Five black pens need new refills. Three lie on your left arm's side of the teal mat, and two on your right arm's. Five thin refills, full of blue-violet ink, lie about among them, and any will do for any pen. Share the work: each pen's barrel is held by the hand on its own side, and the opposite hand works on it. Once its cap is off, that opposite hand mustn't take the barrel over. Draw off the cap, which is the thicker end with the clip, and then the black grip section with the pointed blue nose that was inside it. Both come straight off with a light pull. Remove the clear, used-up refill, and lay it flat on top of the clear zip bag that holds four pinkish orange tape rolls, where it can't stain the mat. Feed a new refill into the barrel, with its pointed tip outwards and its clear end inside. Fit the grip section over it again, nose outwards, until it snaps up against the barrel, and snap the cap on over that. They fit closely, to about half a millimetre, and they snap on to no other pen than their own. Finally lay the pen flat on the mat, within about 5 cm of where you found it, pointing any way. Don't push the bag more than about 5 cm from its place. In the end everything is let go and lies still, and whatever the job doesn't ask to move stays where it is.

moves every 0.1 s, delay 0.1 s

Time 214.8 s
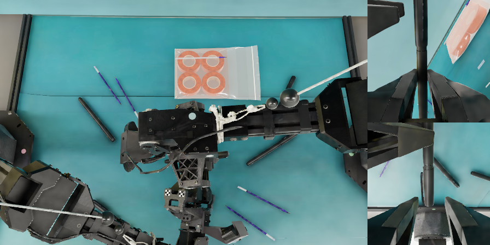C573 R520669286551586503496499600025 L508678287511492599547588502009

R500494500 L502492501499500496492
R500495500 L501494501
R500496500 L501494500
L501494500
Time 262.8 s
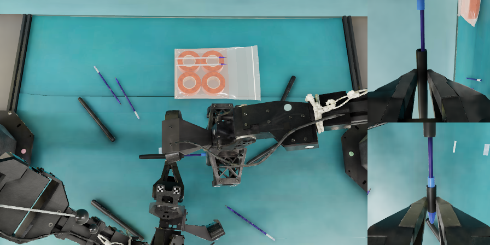C573 R519679286486599500496499600006 L498676287512499599499600501009

R493500500
R492499500
R492499499
R493499500
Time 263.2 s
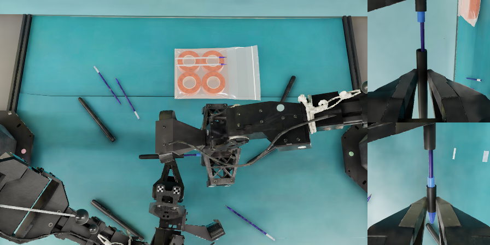C573 R517679286486599500496499600006 L498676287512499599499600501009

R493499500
R493500500
R493499500
R493499499
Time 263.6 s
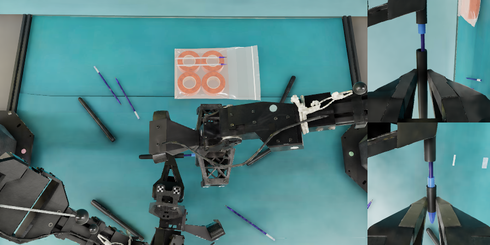C573 R514679286486599500496499600006 L498676287512499599499600501009

R492499499
R493499499
R495499500
R498500501
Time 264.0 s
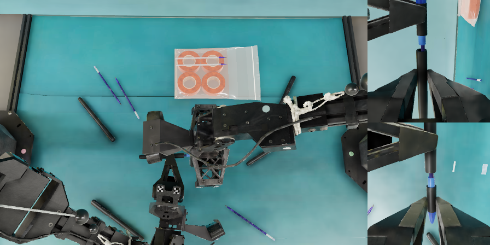C573 R512679286486599500497499600006 L498676287512499599499600501009

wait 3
R498499500
R496499501
R494499500
R494499499
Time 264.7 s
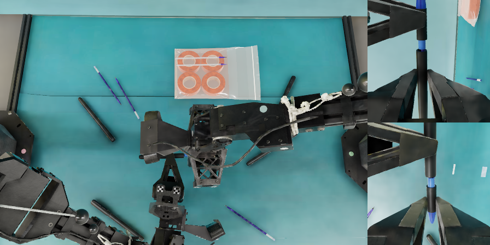C573 R511679286486599500497499600006 L498676287512499599499600501009

R493499500
R493500500
R492499500
R491498500
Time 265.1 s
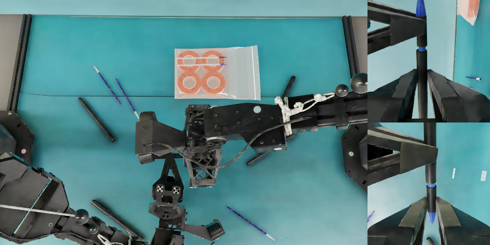C573 R509679286487599500496499600006 L497676288512500599499600500009

R494499500
R496499501
R496498500
R496499501
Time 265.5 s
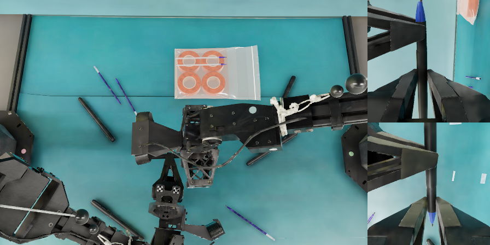C573 R508679286487599500496499600006 L497677288512500599498600500009

R497499500
R497499500
R496499501
R496499501
R497499500
R497499500
R498498500500501502515
R499499501500501501515
R499489501500500501515
R499479501500500501506
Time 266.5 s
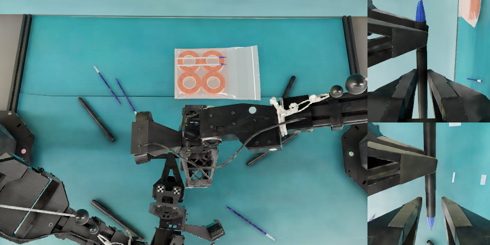C573 R508679286487599500497499600020 L498676287513499599499600501009

R497477515500500501505
R497479529 L498501500
R506492548500502500500
R514504561500503498500
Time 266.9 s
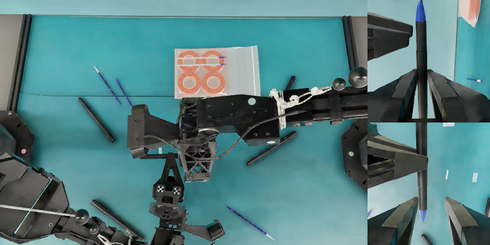C573 R507675290488599500495499600026 L498676287513499599499600501009

R529519557500504495500
R539528549500504493500
R540535538500504493500
R538538533501503494500
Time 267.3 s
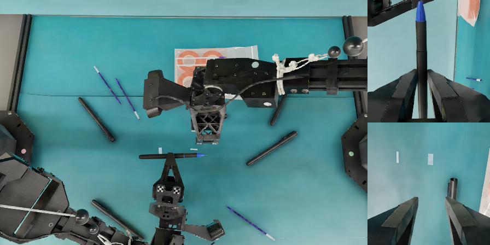C573 R516683308496600500499500600026 L498676287512499599499600501009

R526536522501502496500
R515535513
R508529505
R506522502
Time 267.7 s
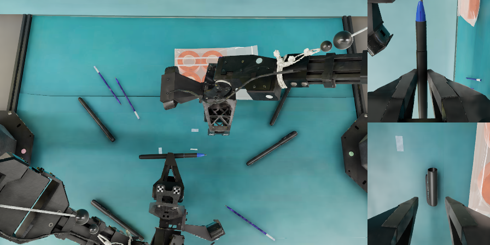C573 R523695315499600501502499600026 L498676287512500599499600501009

R505514502
R506508501
R505504501
R505503501
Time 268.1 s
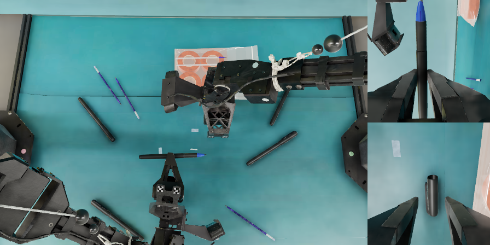C573 R523698315499600501501499600026 L498676287512500599499600501009

R505503501
R505503501
R504502501
R503501501
R502501501
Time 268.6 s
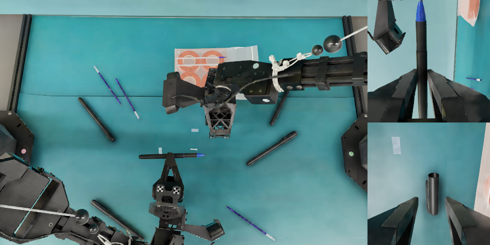C573 R524699315500600501501499600026 L498676288512499599499600501009

hold
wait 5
R500503500
R500506500
R500508500
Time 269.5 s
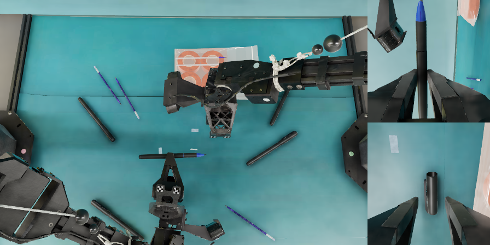C573 R525700315500600501501499600026 L497676288512499599499600501009

R500509500
R500509500
R500509500
R501507500
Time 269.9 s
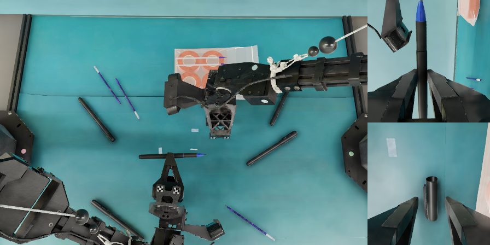C573 R525702315500600501501499600026 L497676288512499599499600501009

R500503500
R501502500
hold
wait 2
R500501500499500500474
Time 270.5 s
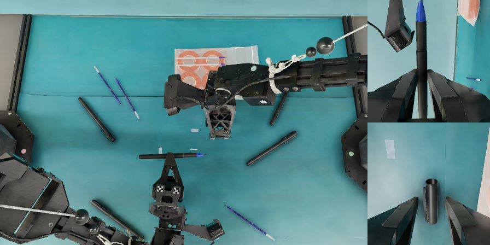C573 R525703315500600501501499600026 L497676288512499599499600501009

R500502499499500500474
R500501500500500500487
R500500500500500500489
R500500500500500500489
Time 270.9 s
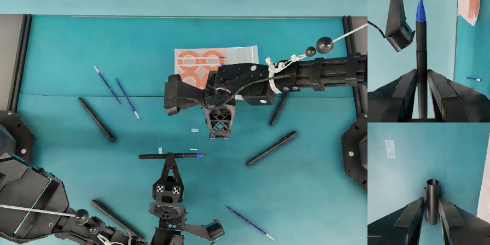C573 R525703315500600501501499600012 L497676288512499599499600501009

R500501499500500500489
R500487499
R500474499
R503458481500499501490
R502443465501498504490
R503444445501495504490
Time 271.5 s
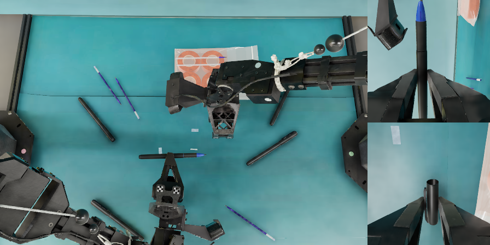C573 R527697313502600500502500600012 L497676288512499599499600501009

R507452433500493503490
R503464439500495502490
R499473450500498502490
R493482469
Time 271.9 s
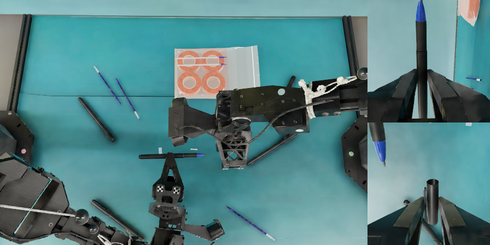C573 R528683293501600501498499600012 L497676288512499599499600501009

R487485482
R488488492
R492493496
R495495496
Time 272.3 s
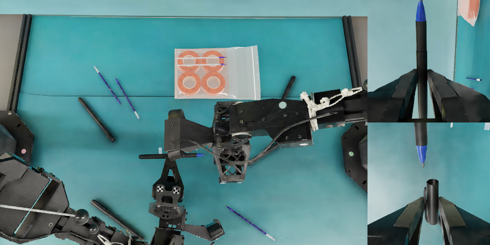C573 R526680288499600501498499600012 L497676288512499599499600501009

R496496496
R497497496
R496496495
R498497496
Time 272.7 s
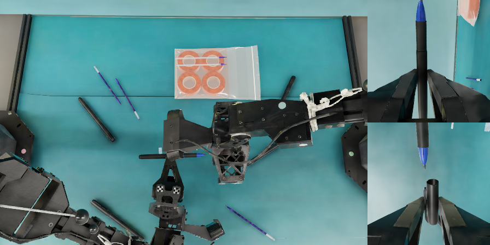C573 R525680287499600501498499600012 L497676288512499599499600501009

R498498499
hold
hold
hold
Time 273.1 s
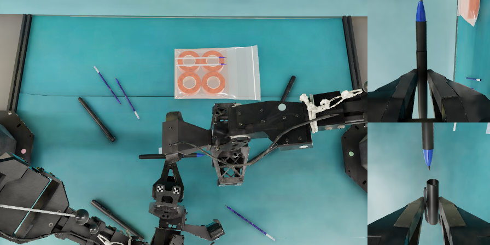C573 R525679287498600501497499600012 L497676288512499599499600501009

hold
R499500499
R497500498
R497500498
R496499497
R495499498
R494499498
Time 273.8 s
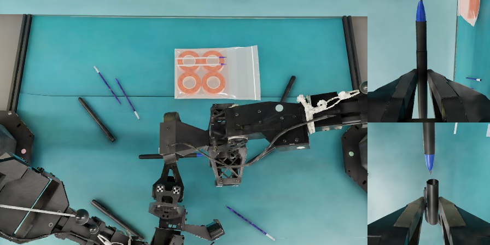C573 R523679286498600501498499600012 L497676288512499599499600501009

R493501498
R492500499
R493500499
R492500499
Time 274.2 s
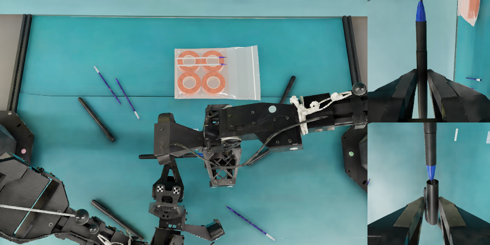C573 R521679286498600501498499600012 L497676288512499599499600501009

R492499499
R492500499
R495499499
R498500499
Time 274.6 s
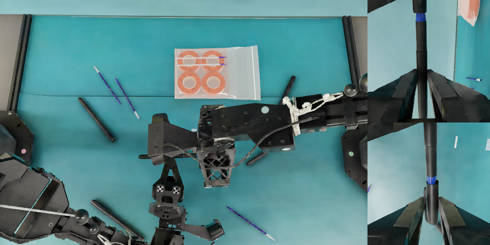C573 R518679286499600501498499600012 L497676288512499599499600501009

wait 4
R498500500
R496500499
R493499499
R492500499
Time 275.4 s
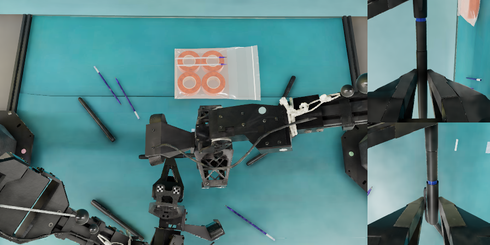C573 R517679286499600501497499600012 L497676288512499599499600501008

R493499500
R493499500
R492499500
R492499500
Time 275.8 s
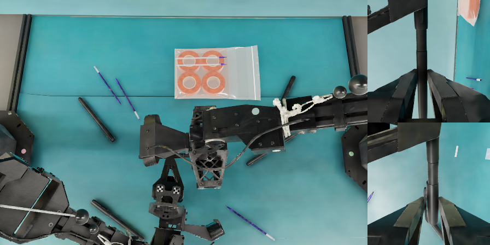C573 R515679286499600501497499600012 L497676288512499599499600501008

R492499500
R492500500
R493499500
R492499499
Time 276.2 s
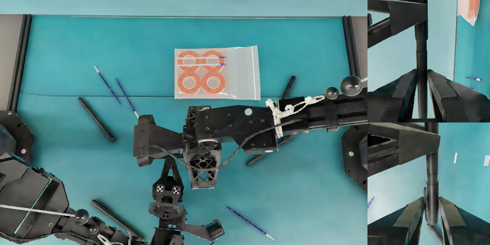C573 R512679286499600501497499600012 L497677288512500599499600501008

R491498499
R492500499
R496499500
R496499500
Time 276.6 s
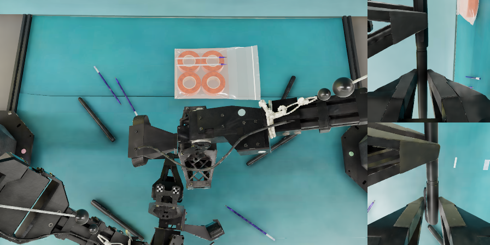C573 R511680286500600501497499600012 L497677287512500599498600500008

R496499499
R496499500
R496498500
R496498499
R496499499
R496499499
R497499500
R498499499500500502515
R499498499500499502515
R507494500500499502512
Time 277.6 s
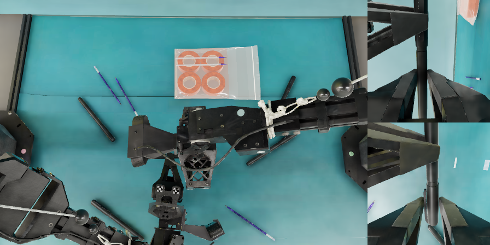C573 R510680286499600501497499600019 L497676287513499599499600501008

R517488501 L499502500
R531484501 L487498499496499497492
R542482502 L476493497493498493492
R555482502500501498500 L465492494485494485492
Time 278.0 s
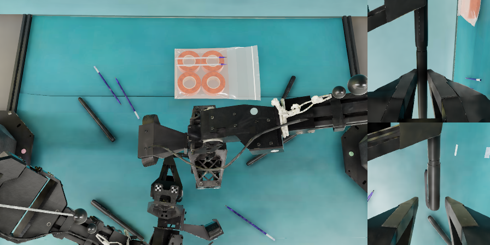C573 R517678286500600501497499600026 L496675288512501599502600499008

R562483502500501495500 L460494491479491479492
R566485502500502490500 L461498491477487476492
R565486502500503488500 L464501493476485475492
R554489501500502489500 L468504494477482475492
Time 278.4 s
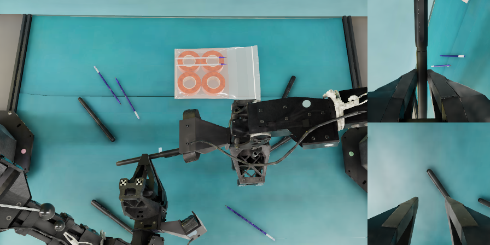C573 R537672286507600501499499600026 L484673286504523597531592477008

R543492501500502491500 L471506494478480474492
R531495500500501494500 L473508494480477475492
R523497500500501495500 L474509495480475476492
R514499501500501497500 L475510497481473477492
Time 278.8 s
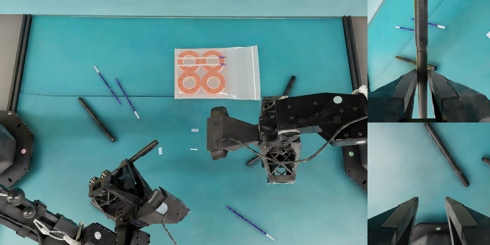C573 R550669286517599501501499600026 L474674283494549587567567467008

R508501500 L477510498482471477492
R505501500 L478512498484469478492
R505501500 L478513497484468480492
R505501500 L479514497485466481492
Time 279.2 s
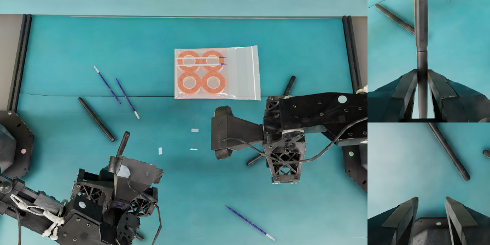C573 R552669286518598501501499600026 L467676282485570570593534486008

R504501500 L480514497486465481492
R503501500 L480515496487464482492
L480516496487464484492
L480519496487463485492
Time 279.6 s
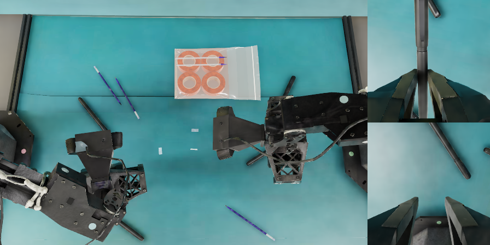C573 R553669286519598501501499600026 L461679280481585549597508524008

L481520496488461486492
L482522496488460488492
L482524495488460489492
L483530495488459490492
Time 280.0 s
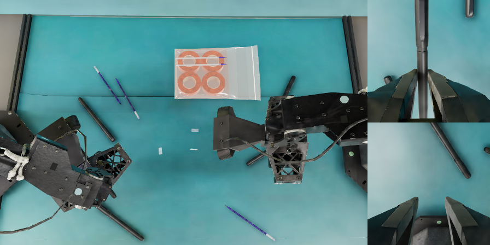C573 R553669286519598501501499600026 L456684279482595527574496567008

L483534496489459491492
L486541497492470495492
L489545498494481499492
L492540498497492502492
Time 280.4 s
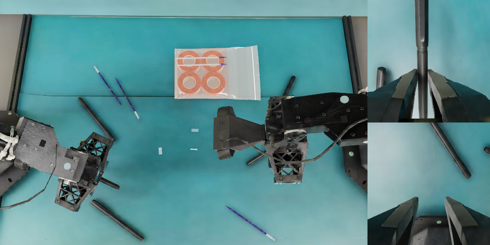C573 R553669286519598501501499600026 L452693278488599509539496592008

L493533499498496503492
L493523499499498504492
L493516500499499505492
L492512500500499505492
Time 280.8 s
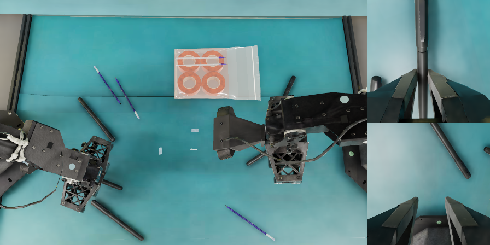C573 R553669286519598501501499600026 L452700277490599506535498594008

L493511500500499505492
L492510500500499505519
L492511500500499505519
L494508500500499504515
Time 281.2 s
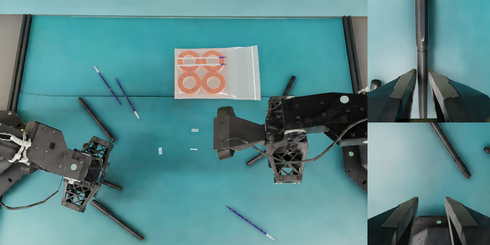C573 R553669286519598501501499600026 L451701278488599506535498594017

L496505500
L499502500
hold
hold
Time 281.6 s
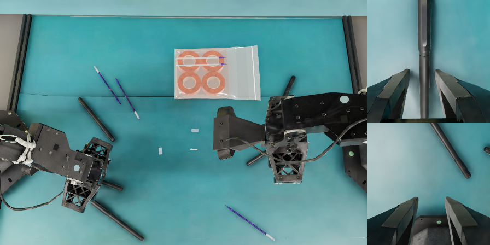C573 R553669286519598501501499600026 L450703277485599506534499594025

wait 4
L500489500
L501477499
L516473482499506498500
L529476464499512498500
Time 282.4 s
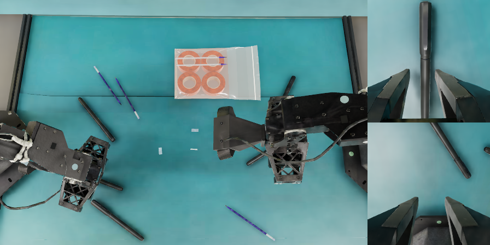C573 R553669286519598501501499600026 L450699278483598507534499594025

L538484448499517497500
L540492442499519498500
L534499451499516498500
L526503462499512499500
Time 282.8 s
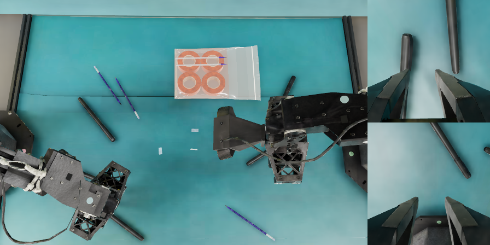C573 R553669286519598501501499600026 L461696262485599509549499587025

L517506478500507498500
L509508488500504498500
L506504493499502498500
L505500494499502498500
